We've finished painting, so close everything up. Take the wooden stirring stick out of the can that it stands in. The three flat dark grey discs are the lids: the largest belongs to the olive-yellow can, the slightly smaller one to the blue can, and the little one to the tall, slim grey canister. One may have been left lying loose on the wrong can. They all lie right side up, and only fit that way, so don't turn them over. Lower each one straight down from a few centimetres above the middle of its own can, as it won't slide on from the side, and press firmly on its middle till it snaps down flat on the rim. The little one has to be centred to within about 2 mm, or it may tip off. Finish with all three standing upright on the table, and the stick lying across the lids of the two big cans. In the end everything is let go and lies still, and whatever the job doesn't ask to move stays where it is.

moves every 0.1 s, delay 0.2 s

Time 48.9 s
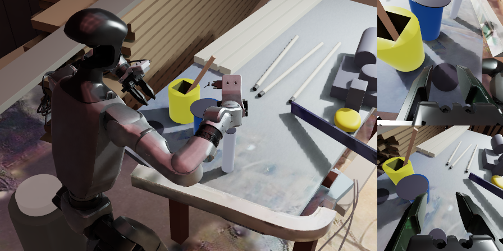C540 R530689498515544589599495486044e499671420 L468714530566558452450486414038e401699539

R492501516506500505500 L502507495505503504500
R491502516505500505500 L502507496505503504500
R491502516505500506500 L502507496505503504500
R490502517504499507500 L502507495505504504500
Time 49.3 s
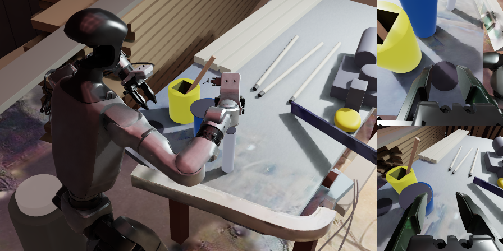C540 R529690504514538592599501484044e501674422 L469716528561564452446488416038e403698541

R490503516504499507500 L502507495505503505500
R490503516503500507500 L502507496506503504500
R490503516503500507500 L502508496506503504500
R490502516503499507500 L502508495505504504500
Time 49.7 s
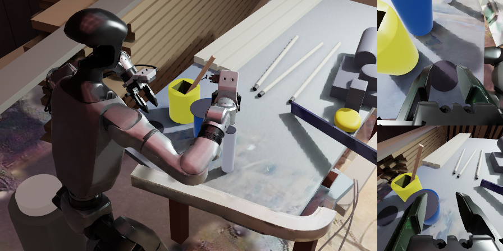C540 R526690509512533594598509484044e503678425 L470718526555569453443490418038e406697542

R490503516504499507500 L503506495505504504500
R491502516504500507500 L503507495505504504500
R490501516504500507500 L503507495506504504500
R490500516504500507500 L502507495506503504500
